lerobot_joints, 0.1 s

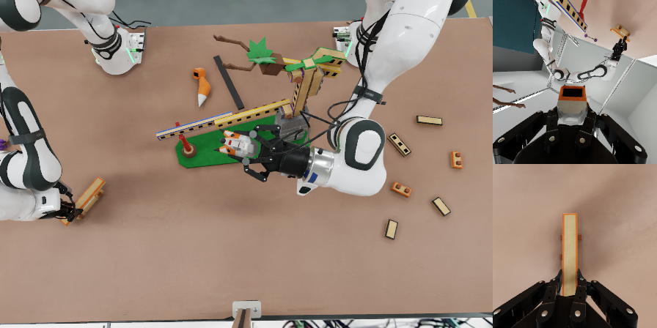R joints -14 41 9 -92 -2 124 -151, 652 -581 45, -15 9 -98, 56 83 0, 32. L joints -19 37 -6 -83 -97 95 -81, 586 -4 416, -25 -96 13, 89 -28 -37, 53. Camera 867 30 1046, -34 -1 -94, 2 100 -2
{"right_j1.pos": -14.1, "right_j2.pos": 41.0, "right_j3.pos": 9.3, "right_j4.pos": -91.6, "right_j5.pos": -1.6, "right_j6.pos": 123.7, "right_j7.pos": -150.8, "right_grip.pos": 35, "left_j1.pos": -18.9, "left_j2.pos": 37.5, "left_j3.pos": -6.4, "left_j4.pos": -82.7, "left_j5.pos": -97.1, "left_j6.pos": 95.2, "left_j7.pos": -80.6, "left_grip.pos": 59}

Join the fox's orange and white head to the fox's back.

{"right_j1.pos": -14.3, "right_j2.pos": 41.4, "right_j3.pos": 9.5, "right_j4.pos": -90.8, "right_j5.pos": -1.3, "right_j6.pos": 123.1, "right_j7.pos": -151.0, "right_grip.pos": 0, "left_j1.pos": -18.9, "left_j2.pos": 37.5, "left_j3.pos": -6.4, "left_j4.pos": -82.7, "left_j5.pos": -97.1, "left_j6.pos": 95.2, "left_j7.pos": -80.6, "left_grip.pos": 14}
